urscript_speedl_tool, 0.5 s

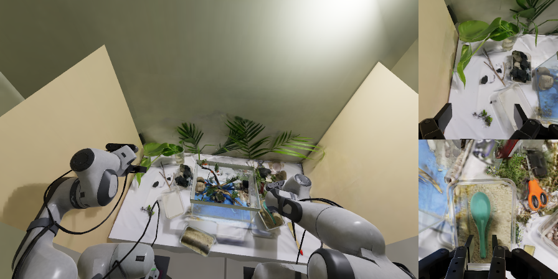R 403 982 375, -4 100 1, 96 4 27, 30. L -334 720 458, 5 88 47, 100 -3 -6, 88. Camera 1109, 2 73 68, 100 -3 0

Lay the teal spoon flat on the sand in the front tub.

speedl(in_tool([0.008, -0.008, 0.001, 0.00, 0.00, -0.02]), a=5) # right
rq_move(166) # right
speedl(in_tool([0.000, 0.000, 0.000, 0.00, 0.00, 0.00]), a=5) # left
rq_move(0) # left
